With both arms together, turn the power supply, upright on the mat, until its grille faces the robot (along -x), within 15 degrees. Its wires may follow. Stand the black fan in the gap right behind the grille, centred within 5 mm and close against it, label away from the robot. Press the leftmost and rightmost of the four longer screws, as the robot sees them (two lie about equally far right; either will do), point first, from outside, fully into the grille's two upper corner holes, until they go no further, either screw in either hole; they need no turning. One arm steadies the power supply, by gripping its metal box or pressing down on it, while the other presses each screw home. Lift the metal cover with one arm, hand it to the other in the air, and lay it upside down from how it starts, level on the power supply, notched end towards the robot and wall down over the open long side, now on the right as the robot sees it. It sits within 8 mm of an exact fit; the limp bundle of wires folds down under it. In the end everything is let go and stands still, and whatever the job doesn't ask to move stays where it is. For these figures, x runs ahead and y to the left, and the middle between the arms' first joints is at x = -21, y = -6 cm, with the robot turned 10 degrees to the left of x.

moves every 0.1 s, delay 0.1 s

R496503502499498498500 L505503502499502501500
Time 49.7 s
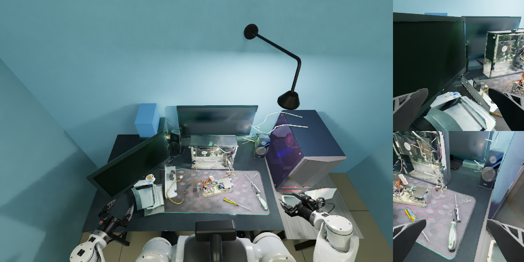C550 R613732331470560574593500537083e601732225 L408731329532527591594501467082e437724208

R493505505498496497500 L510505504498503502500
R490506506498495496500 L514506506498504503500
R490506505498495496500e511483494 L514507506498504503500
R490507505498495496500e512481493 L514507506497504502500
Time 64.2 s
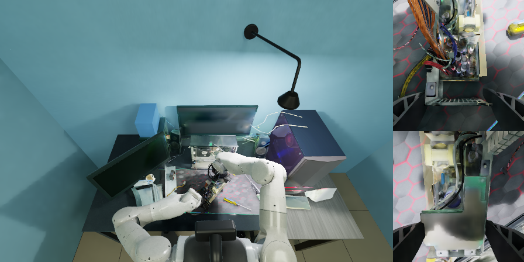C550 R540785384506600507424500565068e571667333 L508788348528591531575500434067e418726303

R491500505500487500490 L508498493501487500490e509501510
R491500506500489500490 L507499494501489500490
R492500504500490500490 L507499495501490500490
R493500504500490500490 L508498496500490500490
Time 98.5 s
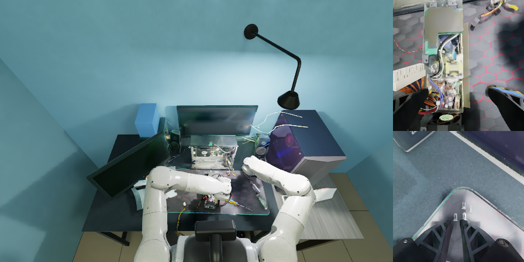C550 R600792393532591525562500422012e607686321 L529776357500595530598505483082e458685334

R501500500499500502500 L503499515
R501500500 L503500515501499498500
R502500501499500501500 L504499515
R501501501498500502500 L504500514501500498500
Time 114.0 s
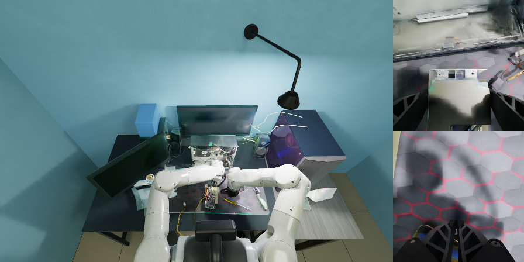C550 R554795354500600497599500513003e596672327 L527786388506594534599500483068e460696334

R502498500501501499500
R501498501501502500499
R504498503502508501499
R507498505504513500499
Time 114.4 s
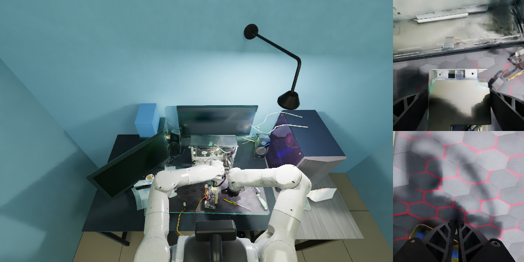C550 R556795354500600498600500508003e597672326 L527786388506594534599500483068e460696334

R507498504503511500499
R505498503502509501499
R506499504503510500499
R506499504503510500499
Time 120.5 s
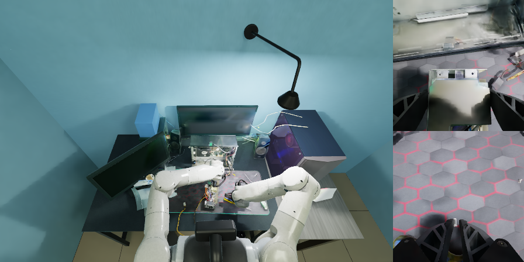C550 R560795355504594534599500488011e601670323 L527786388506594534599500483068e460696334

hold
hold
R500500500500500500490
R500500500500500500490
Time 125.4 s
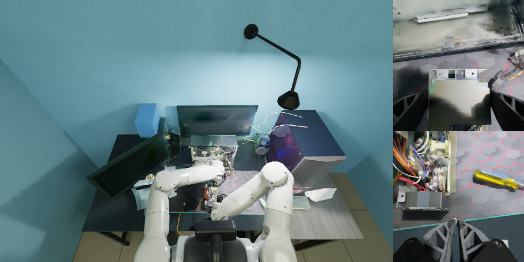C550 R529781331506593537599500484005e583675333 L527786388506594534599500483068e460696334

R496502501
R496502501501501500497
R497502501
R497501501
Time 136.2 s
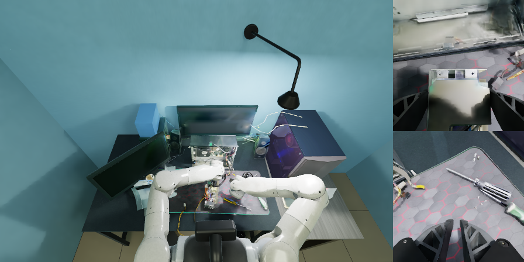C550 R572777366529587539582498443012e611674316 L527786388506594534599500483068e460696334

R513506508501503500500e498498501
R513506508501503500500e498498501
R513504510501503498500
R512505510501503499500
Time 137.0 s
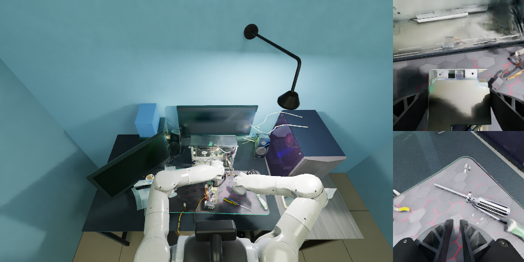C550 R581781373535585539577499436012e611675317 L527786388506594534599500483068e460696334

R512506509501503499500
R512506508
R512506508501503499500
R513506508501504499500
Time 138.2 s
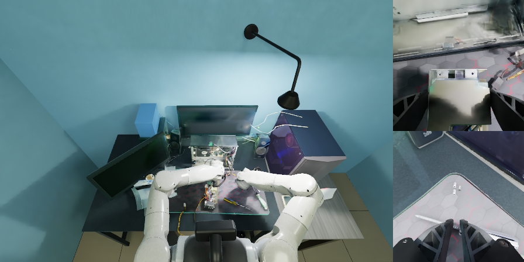C550 R593787382541583539569500428012e609679319 L527786388506594534599500483068e460696334

R509504506
R508504505500502500500
R508504505501502500500
R507503505
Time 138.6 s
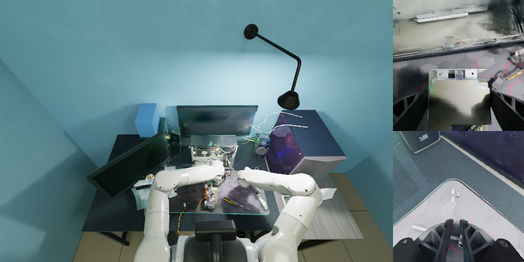C550 R596788384543582538567500426012e609680320 L527786388506594534599500483068e460696334

R506503504500502499500
R506502504
R505502504501501500500
R505502503
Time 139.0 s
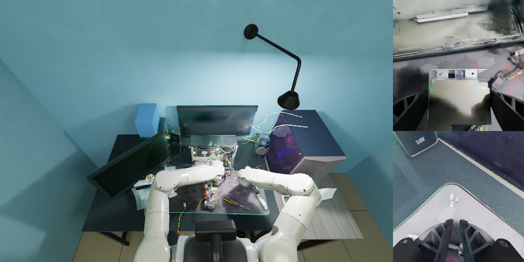C550 R598789386544582538566500425012e608681320 L527786388506594534599500483068e460696334

R505503502500502500500
R505502503
R504502503
R503502502
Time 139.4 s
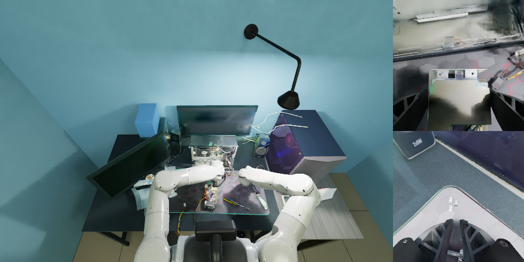C550 R600789386544581537564500424012e608681320 L527786388506594534599500483068e460696334

R502502502501500500500
R502501502
R503501502500501499500
R504501502
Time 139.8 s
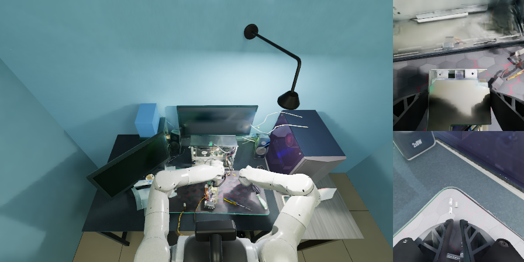C550 R601790387545581537564500423012e608682320 L527786388506594534599500483068e460696334

R503502502
R503502501
R502502501501501500500
R502501502
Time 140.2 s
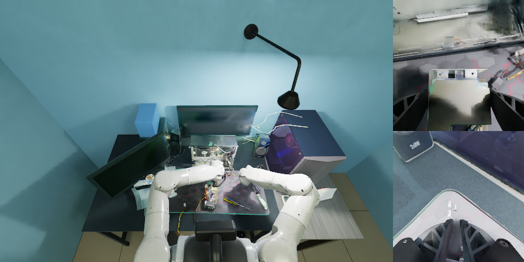C550 R601790388546581537563500423012e608682321 L527786388506594534599500483068e460696334

R503501502
R503501502
R502502501
R502501501
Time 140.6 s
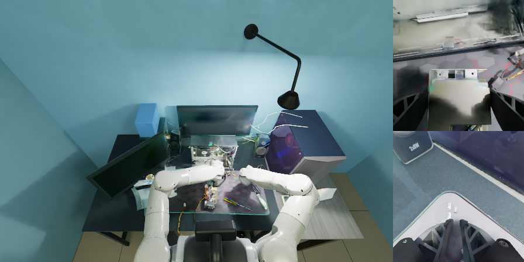C550 R602790388546581537563500422012e608682321 L527786388506594534599500483068e460696334

hold
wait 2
R503502502497501504500
R505503504494502507500
R508501506494503507500
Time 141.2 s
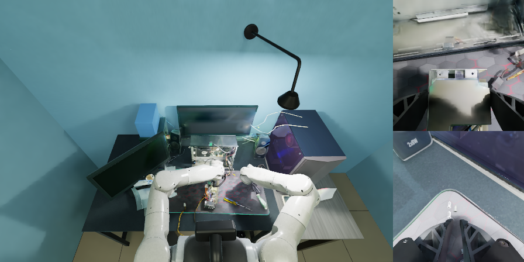C550 R603791389542585533562500422012e608683320 L527786388506594534599500483068e460696334

R506501505495502506500
R506502504496501506500
R506503503496501505500
R506502503497502505500
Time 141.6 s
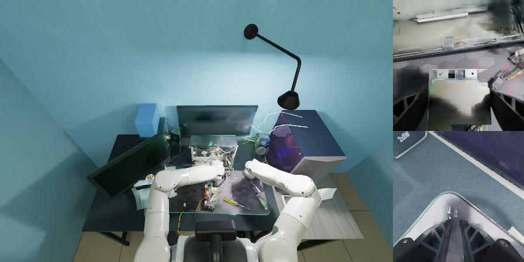C550 R605792390534591526561500421012e609683319 L527786388506594534599500483068e460696334

R504502503497502504500
R505502502497501504500
R504502502497501503500e503507498
R503502501
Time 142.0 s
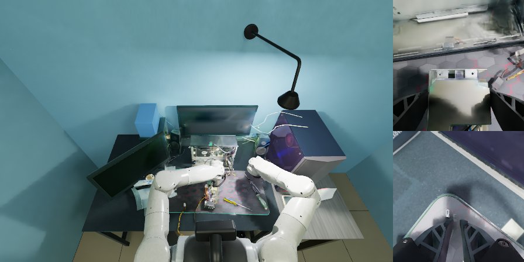C550 R606793391529593522560500420012e610685319 L527786388506594534599500483068e460696334

R501503500
R501503500
R502503500
R501503500
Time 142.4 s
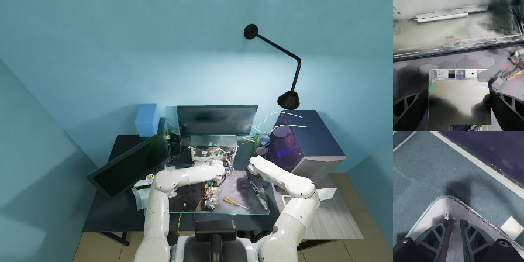C550 R606793391529593522559500419012e610686319 L527786388506594534599500483068e460696334

R500503500499500501500
R500503501
R501503501
R500504500
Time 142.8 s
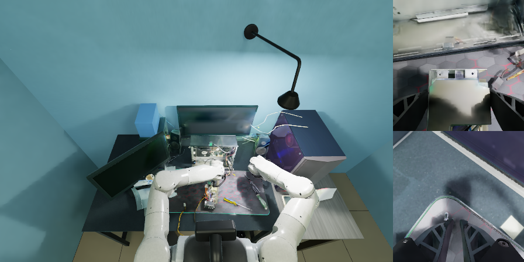C550 R606794391528594521559500419012e610687319 L527786388506594534599500483068e460696334

R500503500
R500503500
R501503500499500501500
R500502500
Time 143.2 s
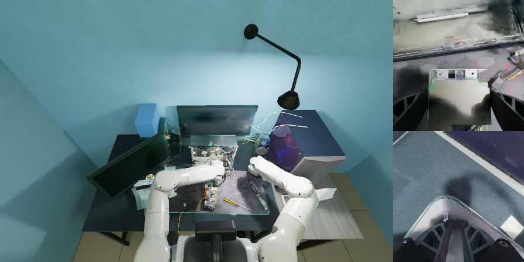C550 R607795391528594520559500419012e609687320 L527786388506594534599500483068e460696334

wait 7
R500500499
R500498499
R499498498
R499499498
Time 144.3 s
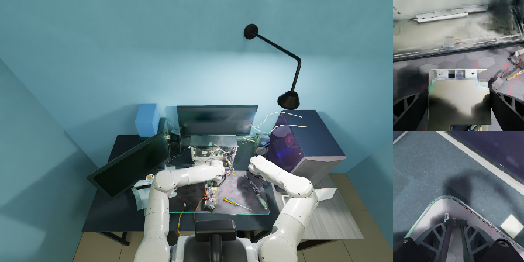C550 R606795391527594520560500420012e609687320 L527786388506594534599500483068e460696334

R500500499
R501501500
R501502500
hold
hold
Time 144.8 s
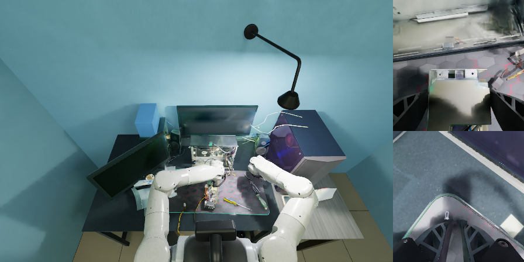C550 R606795391527594520559500420012e609687320 L527786388506594534599500483068e460696334

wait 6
R501500499
R501498499
R502498500
R503499501
R503499501
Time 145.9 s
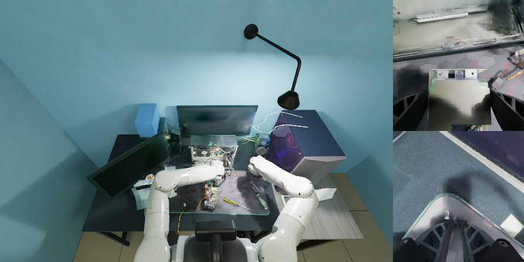C550 R606795391527594520559500420012e609687320 L527786388506594534599500483068e460696334

R502500501
R501502500
R501502500
hold
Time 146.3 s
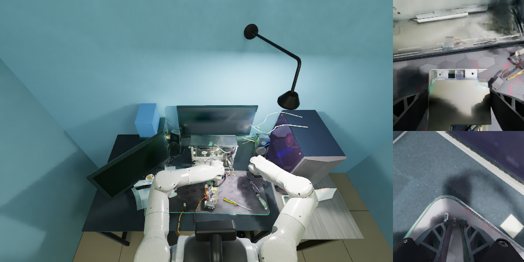C550 R606795392528594520559500419012e609687320 L527786388506594534599500483068e460696334

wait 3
R501500500
R500498500
R500498499
R499499498
hold
hold
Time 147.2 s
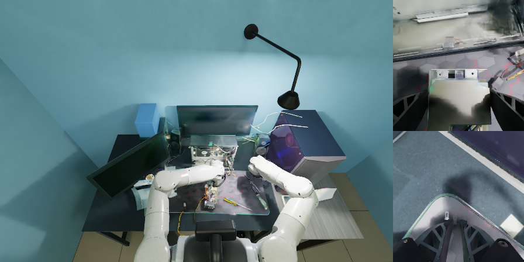C550 R606795391527594520559500420012e609687320 L527786388506594534599500483068e460696334

R501501500
R501502500
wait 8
R501500499
R501498499
R502498500
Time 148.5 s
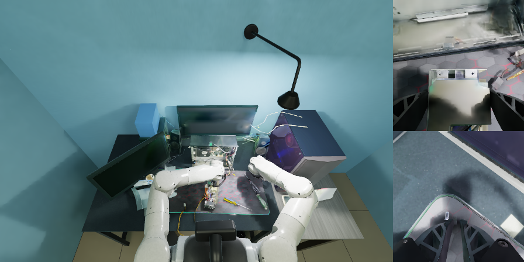C550 R606795391527594520559500420012e609687320 L527786388506594534599500483068e460696334

R503499501
R502499501
R502500501
R501502501
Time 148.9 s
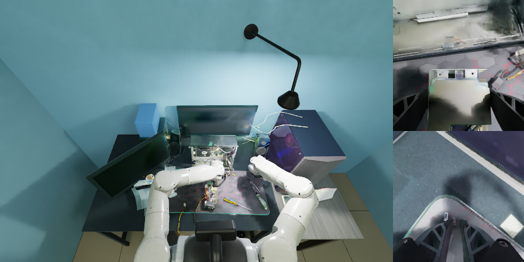C550 R606795391527594520559500419012e609687320 L527786388506594534599500483068e460696334

R501502501
hold
hold
hold
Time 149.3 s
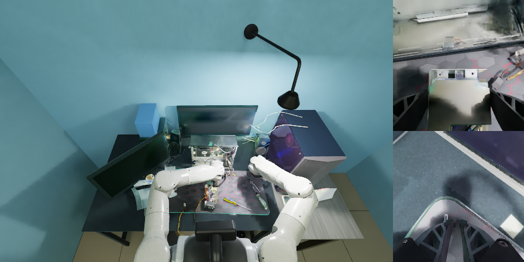C550 R607795392528594520559500419012e609688320 L527786388506594534599500483068e460696334

hold
R500501500500500500489
R500501499500500500489
R500501498
hold
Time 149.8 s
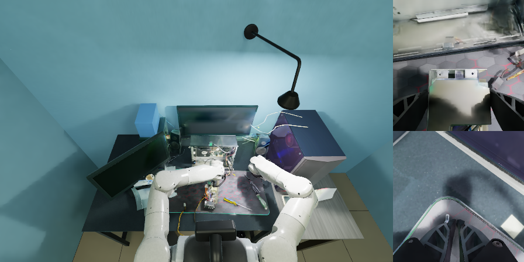C550 R606795391528594520559500419005e610686319 L527786388506594534599500483068e460696334

hold
R499493498
R498485497500499500497
R487477491500495501497
R477473485500492501497
R468470478500489502497
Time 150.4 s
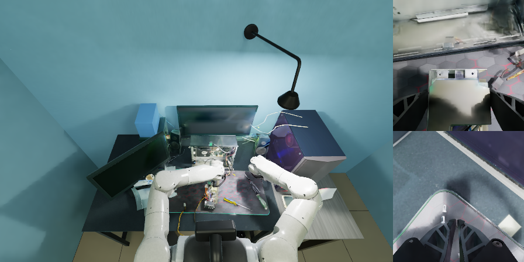C550 R602789386526594520564499423005e613683316 L527786388506594534599500483068e460696334

R465468476500488503497
R464466474499488503497
R464466474499488502497
R478478486500492501497
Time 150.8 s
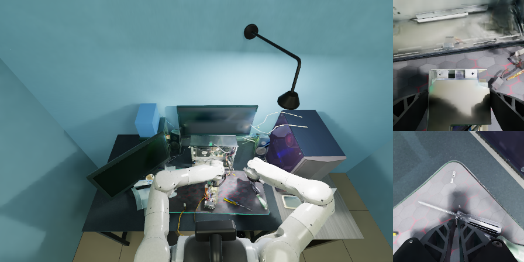C550 R588777375520596521576499435005e618677310 L527786388506594534599500483068e460696334

R492491498501497501497e505501495
R500497503e503504497
R498498502
R499497503
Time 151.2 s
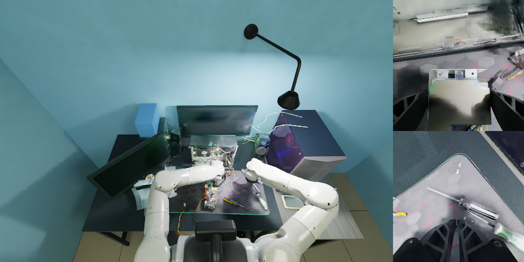C550 R586776374519596522577499436005e619676308 L527786388506594534599500483068e460696334

R499497503
R499498502
R499499502
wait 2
R496500497500499500497
R491500492500497500497
R488501489500496500497
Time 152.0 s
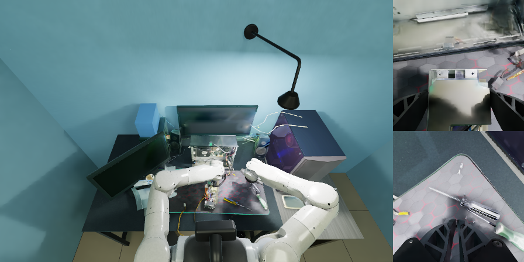C550 R584775374518596523579500438005e619676308 L527786388506594534599500483068e460696334

R489501489500497500497
R490502489499497500497
R489502489499497500497
R489502489499497500497
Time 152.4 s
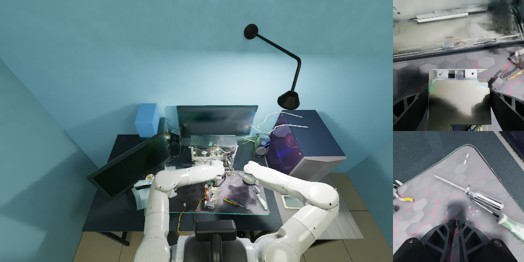C550 R580775370517596523581500441005e619676308 L527786388506594534599500483068e460696334

R491501491499497500497
R491501491500497500497
R490501490500497500497
R489502488499496500497
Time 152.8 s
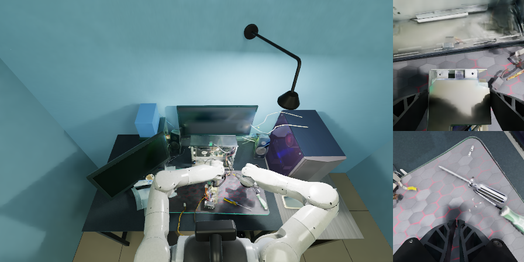C550 R576776367515596524583500445005e619676308 L527786388506594534599500483068e460696334

R489502489499496500497
R489502489499497500497
R489502489500497500497
R489502488500496500497
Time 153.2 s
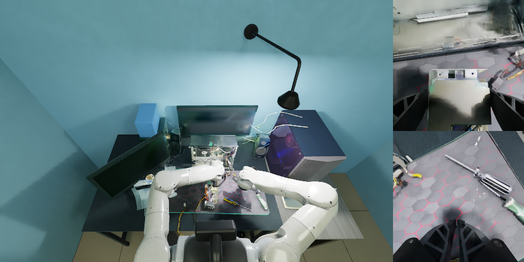C550 R571776363514596524586500449005e618676309 L527786388506594534599500483068e460696334

R490502489499497500497
R490502490499497500497
R490502490
R489502489500497500497
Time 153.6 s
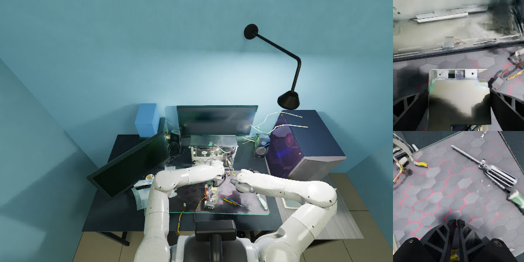C550 R567776360513596524588500452005e617675310 L527786388506594534599500483068e460696334

R488502489500496500497
R488502488499496500497
R488502488499497500497
R488501489500497500497
